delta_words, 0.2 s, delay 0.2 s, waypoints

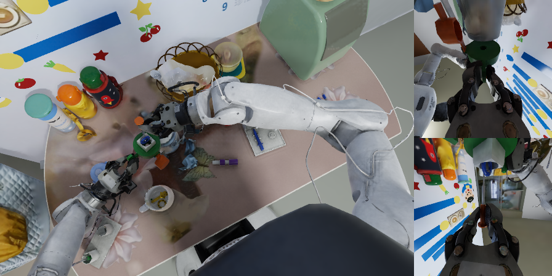R -174 653 206, -92 36 -15, 13 -9 -99, 11. L -229 762 137, 68 -7 73, -73 -1 68, 8. Camera 914, 0 97 26, 100 0 0

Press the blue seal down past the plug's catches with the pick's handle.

R right 2 up 14 near 2 cw 1 close 11 L up 1 tipaway 0 close 8
